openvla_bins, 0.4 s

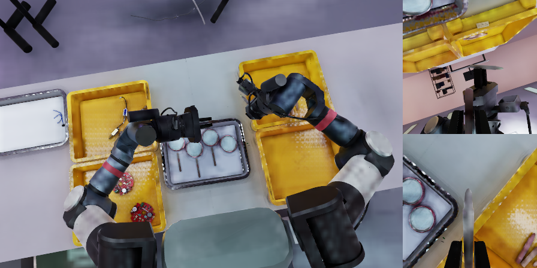R 193 -101 1053, -23 5 97, 65 -73 20, 10. L 27 -42 993, 88 -15 45, -14 -99 -7, 7. Camera 1168, -1 -26 -97

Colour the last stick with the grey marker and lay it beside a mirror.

183 113 159 87 169 196 0 154 143 139 161 80 165 0
